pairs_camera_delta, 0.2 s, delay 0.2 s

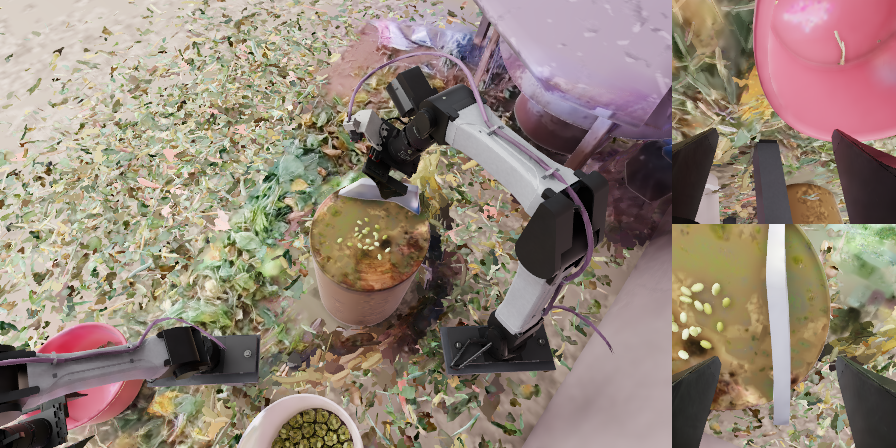R 113 -100 820, -45 30 84, 30 -84 45, 87. L -572 439 863, -3 30 95, -36 -89 27, 87. Camera 1141, 0 -47 -88

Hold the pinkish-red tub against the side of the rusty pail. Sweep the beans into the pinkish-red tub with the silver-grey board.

R: position x=-9 y=-3 z=-3 rotation rx=+0.8 ry=-1.8 rz=-1.1 | L: position x=-10 y=+6 z=+0 rotation rx=+0.6 ry=-1.9 rz=-1.2
